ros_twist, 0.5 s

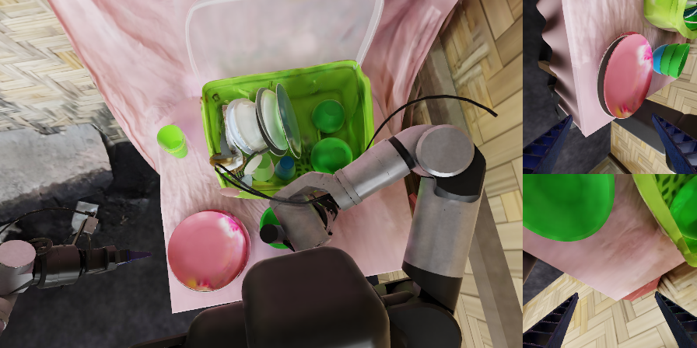R 197 -171 188, 0 -32 -95, 75 -63 21, 102. L 230 333 147, 1 -68 -73, -2 -73 68, 103. Camera 150 17 1076, 24 -5 -97, -22 -98 0

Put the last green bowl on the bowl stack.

right_twist: {linear: {x: 0.004, y: -0.058, z: 0.009}, angular: {x: 0.00, y: 0.00, z: 0.00}}
right_gripper: {position: 0.103}
left_twist: {linear: {x: 0.000, y: 0.000, z: 0.000}, angular: {x: 0.00, y: 0.00, z: 0.00}}
left_gripper: {position: 0.103}
